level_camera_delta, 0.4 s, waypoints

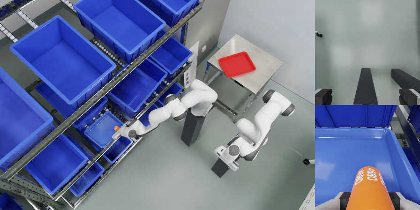R -336 2069 904, -52 73 44, 65 0 76, 43. L 504 1807 537, 1 100 4, -69 -2 72, 78. Camera 2104, 1 87 49, 100 -1 0

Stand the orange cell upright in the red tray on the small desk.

R504439502499500499457
